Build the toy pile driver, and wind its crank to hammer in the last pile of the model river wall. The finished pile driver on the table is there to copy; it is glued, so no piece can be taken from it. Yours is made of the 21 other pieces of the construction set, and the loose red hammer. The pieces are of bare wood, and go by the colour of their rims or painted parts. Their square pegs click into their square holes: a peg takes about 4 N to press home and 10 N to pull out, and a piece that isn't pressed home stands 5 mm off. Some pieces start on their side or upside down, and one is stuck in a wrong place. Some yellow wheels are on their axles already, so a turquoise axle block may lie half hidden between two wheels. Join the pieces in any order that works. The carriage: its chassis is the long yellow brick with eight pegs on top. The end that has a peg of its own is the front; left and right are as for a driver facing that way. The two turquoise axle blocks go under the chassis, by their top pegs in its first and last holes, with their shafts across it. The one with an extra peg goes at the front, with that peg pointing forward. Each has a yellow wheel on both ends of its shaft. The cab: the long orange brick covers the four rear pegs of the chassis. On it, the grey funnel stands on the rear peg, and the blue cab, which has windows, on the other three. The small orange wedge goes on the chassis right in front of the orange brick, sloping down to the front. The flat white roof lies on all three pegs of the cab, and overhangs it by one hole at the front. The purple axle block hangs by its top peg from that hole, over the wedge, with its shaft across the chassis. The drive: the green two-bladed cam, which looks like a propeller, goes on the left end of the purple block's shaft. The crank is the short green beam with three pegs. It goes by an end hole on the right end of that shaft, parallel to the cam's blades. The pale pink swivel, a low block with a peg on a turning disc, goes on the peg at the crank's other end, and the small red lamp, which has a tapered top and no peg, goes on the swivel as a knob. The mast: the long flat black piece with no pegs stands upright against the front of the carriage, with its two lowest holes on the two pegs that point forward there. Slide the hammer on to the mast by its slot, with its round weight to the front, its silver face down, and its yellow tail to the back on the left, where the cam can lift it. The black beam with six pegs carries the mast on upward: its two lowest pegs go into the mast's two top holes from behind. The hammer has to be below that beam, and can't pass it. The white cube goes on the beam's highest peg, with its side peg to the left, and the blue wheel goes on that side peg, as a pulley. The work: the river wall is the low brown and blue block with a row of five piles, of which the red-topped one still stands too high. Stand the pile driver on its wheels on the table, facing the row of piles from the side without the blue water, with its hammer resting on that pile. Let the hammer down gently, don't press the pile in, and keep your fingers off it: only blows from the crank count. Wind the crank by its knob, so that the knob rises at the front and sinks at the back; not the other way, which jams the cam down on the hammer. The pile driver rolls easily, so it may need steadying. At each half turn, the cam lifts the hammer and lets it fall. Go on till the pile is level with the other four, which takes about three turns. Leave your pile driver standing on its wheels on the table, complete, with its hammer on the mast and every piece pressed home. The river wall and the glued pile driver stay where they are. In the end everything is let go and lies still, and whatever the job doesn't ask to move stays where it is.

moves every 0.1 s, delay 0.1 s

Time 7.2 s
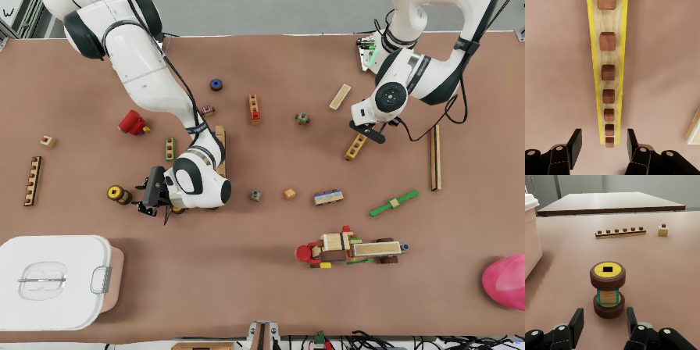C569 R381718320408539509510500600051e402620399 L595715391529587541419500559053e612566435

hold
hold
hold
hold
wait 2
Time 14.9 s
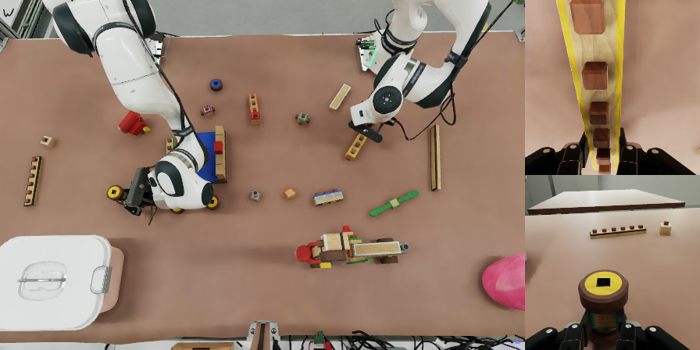C569 R368722321409540511512500599031e399617399 L598725398528586542419499558033e611568430

R501465501502494498490 L499471501502504502490
R504463505504490497490 L495472500505508505490
R507464508505486496490 L492472498508511508490
R514464512505481495490 L486472495510514511490
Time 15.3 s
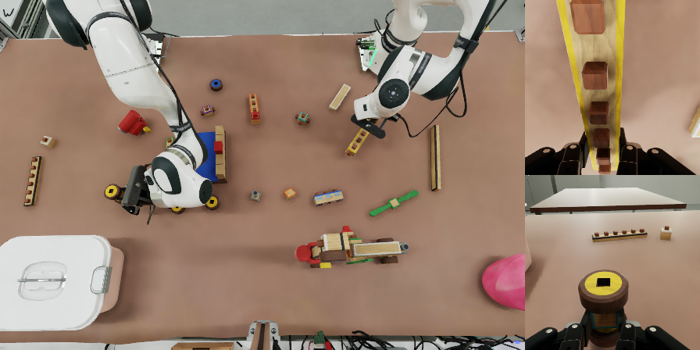C569 R369716321410542510510498599031e398611400 L598717398527586543422494562033e612565437

R519464515506478495490 L480471490512515513490
R526463520506476496490 L474471486512516514490
R530463524506475496490 L471471483513517514490
R521471519504480498490 L477480485509512510490
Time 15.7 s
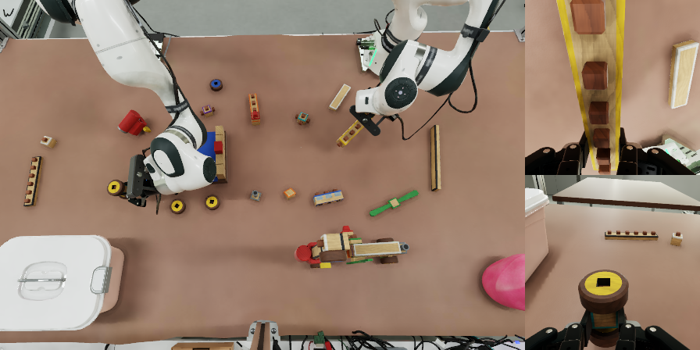C569 R378709324412548497491491599031e397598408 L592707397522584549436474573033e613564440

R522473520504480498490 L477483486509511509490
R524474519504480499490 L477486487509511510490
R525476518504479499490 L476488487509511510490
R530474520504479499490 L474488485509511510490
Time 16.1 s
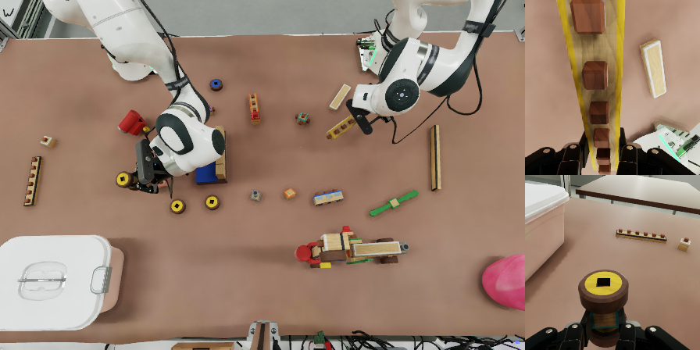C569 R386704329415551487478487597031e396590414 L587702395519583552447464577033e612564440

R533474521504478499490 L473489484510511510490
R535473522504477500490 L471490483510511510490
R525477516502482500490 L477496485509507507490
R525478517502482501490 L476497485509507507490
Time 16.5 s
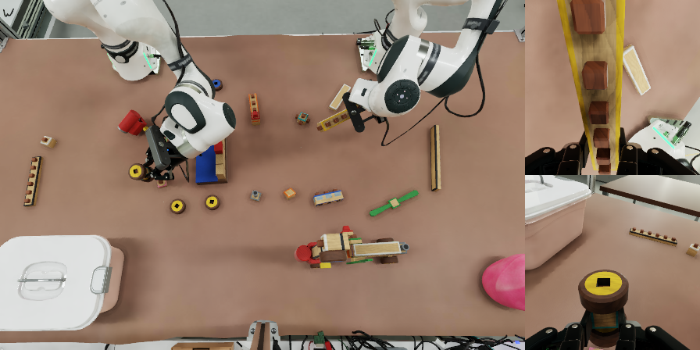C569 R397700335419553476462483591031e395584421 L581696392516582555461454580033e612565440

R527479517502481501490 L475497485509508508490
R532478518502479501490 L472495484510509510490
R526480515501483501490 L476497485508507508490
R528479517501482502490 L475496484508507508490
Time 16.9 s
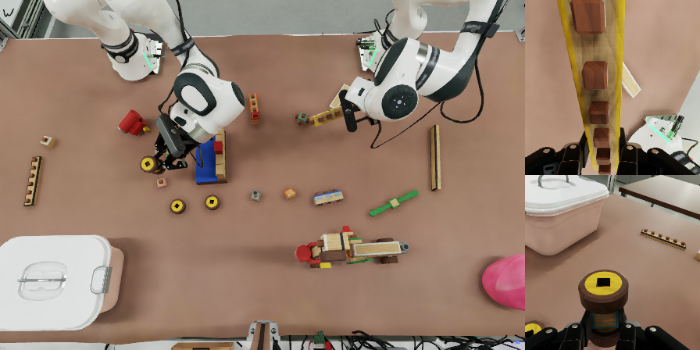C569 R408696341423555466449480583031e395580427 L575692390513580558474446580033e611566436

R530479517501481502490 L474495484509508509490
R534479519501480503490 L472494483509509510490
R527481515500483502490 L476497484508507508490
R528480516500483503490 L475497483508507508490
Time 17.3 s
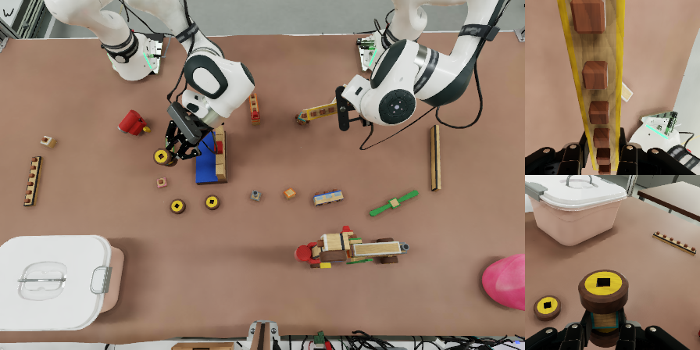C569 R418693346428555458438477575031e395578431 L569688387511579561487441579033e610567433

R530479516500482503490 L474496483509508509490
R534478518500480504490 L471494482509509510490
R527480515499483504490 L476497484508507508490
R528480516498483504490 L475497483508506508490
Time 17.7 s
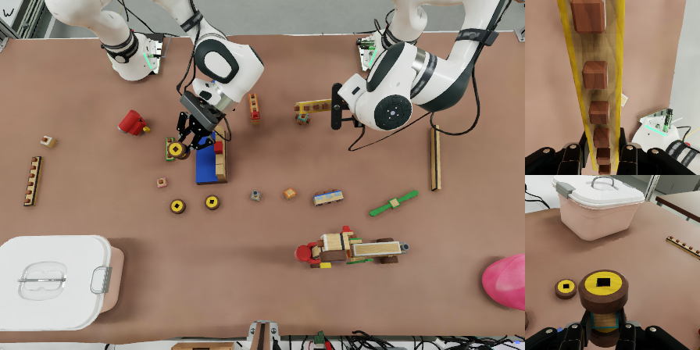C569 R427691350433555451430475567031e395577434 L564684385509577563498437577033e609568430

R529479517498483505490 L475497483508507509490
R534478518498481506490 L472495482509508510490
R526479515498484505490 L477498483508506508490
R528478516497484506490 L476498483508506509490
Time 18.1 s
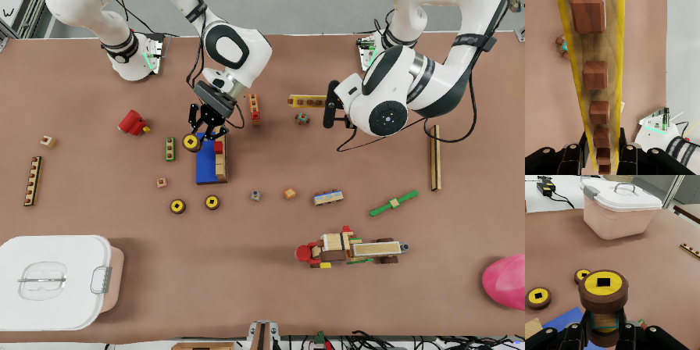C569 R438689356439554442422472556031e396576437 L558680383507575566511434574033e608570426

R531478515497483506490 L475498482508506510490
R536477517497482507490 L473496482508507511490
R530478513497485506490 L477498483507505508490
R532478513496484506490 L477497483507505508490
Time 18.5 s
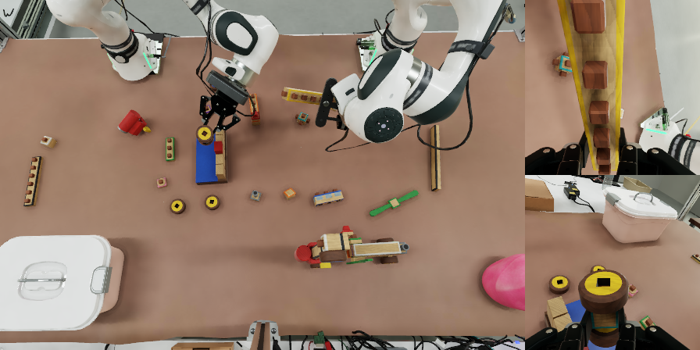C569 R447687361445553435417469546031e398576440 L552677380504573568523433571033e607572422

R536479513495483507490 L476497482508506509490
R541479515495482508490 L474495482508507511490
R533482513495485507490 L478498483507505509490
R536483513495485507490 L477499482507504509490
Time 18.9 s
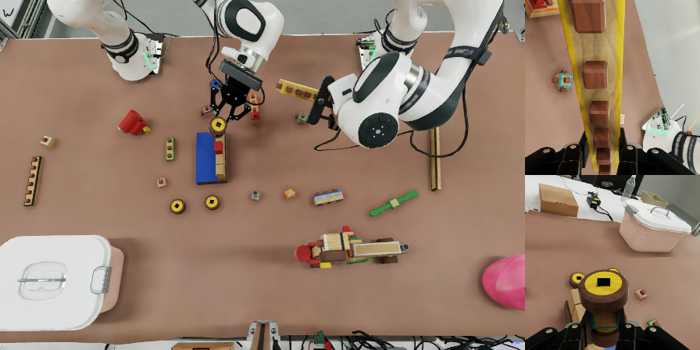C569 R458683367453549427412465533031e400576443 L545672378502571570536434566033e606575418

R539485512494484508490 L477498482508505509490
R545485514494482509490 L475496481508505511490
R537488511494486508490 L479499482507504508490
R539488513494485508490 L478498482507504509490
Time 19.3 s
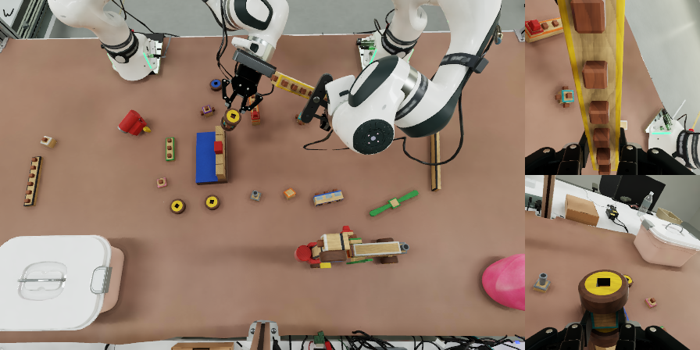C569 R467681372459546421411461523031e402577445 L540669376500569572546436562033e605577415

R542487513493484509490 L477497482508504509490
R547486515493483510490 L474495481508505511490
R550485517492482510490 L473494480508505511490
R552486518491481511490 L473494479507505511490
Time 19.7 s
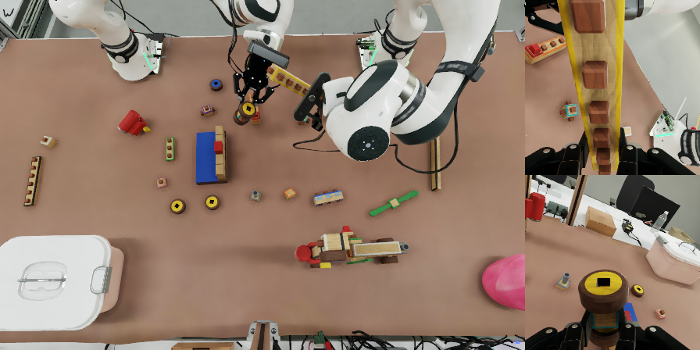C569 R478680376467541415412455513031e406580447 L535665374497566575556439556033e604581411

R550486517490482510490 L475496479507504510490
R550487516489482511490 L477498480507503508490
R551487516489482512490 L479500482506502507490
R546488514490484511490 L482503484506501505490
